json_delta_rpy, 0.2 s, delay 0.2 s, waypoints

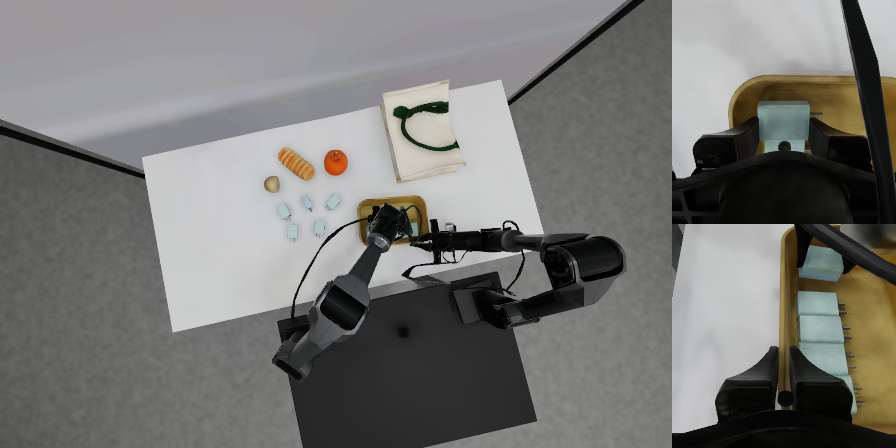R 230 -127 63, 12 78 -61, 99 -11 5, 8. L 290 -4 59, -11 7 -99, 99 -11 -11, 47. Camera 291 124 895, 6 -1 -100, -20 -98 -1

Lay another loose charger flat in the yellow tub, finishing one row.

{"right": {"position": {"x": -0.3, "y": -0.7, "z": 0.8}, "rotation": {"roll": 0.0, "pitch": 0.3, "yaw": -0.4}, "grip": 0.02}, "left": {"position": {"x": 0.1, "y": -1.6, "z": -4.3}, "rotation": {"roll": -0.7, "pitch": -0.8, "yaw": 0.0}, "grip": 0.42}}
